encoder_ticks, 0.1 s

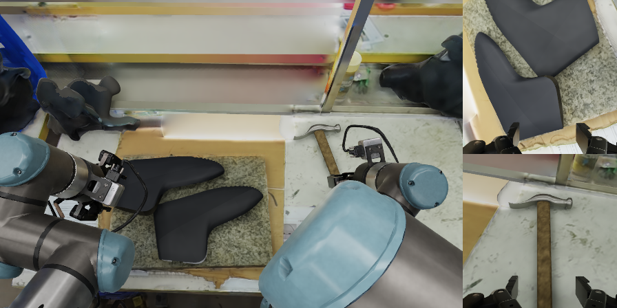R joints 47 -97 153 -166 -66 -230, 419 -290 76, 51 8 -86, 19 -98 2, 71. L joints 75 -121 144 -131 -93 -81, 339 263 160, 28 -13 -95, -87 39 -31, 70. Camera 10 8 859, 52 -1 -85, -1 -100 0
2583,947,3785,158,1296,-566,71,2905,675,3687,556,990,1128,70

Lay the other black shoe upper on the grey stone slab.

2583,947,3785,158,1296,-566,70,2906,673,3686,556,991,1128,70
